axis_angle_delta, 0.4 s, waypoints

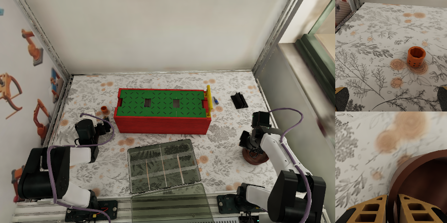R 232 -372 56, 26 -14 -96, -51 -86 -1, 9. L 386 339 65, 88 19 -43, 20 -98 -2, 93. Camera -102 16 879, 54 -3 -84, -5 -100 1

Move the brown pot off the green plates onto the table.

right position: -0.4 -0.6 -0.9; rotation: -0.97 -0.12 0.20 2.5; gripper: 0.0
left position: 0.0 0.0 0.0
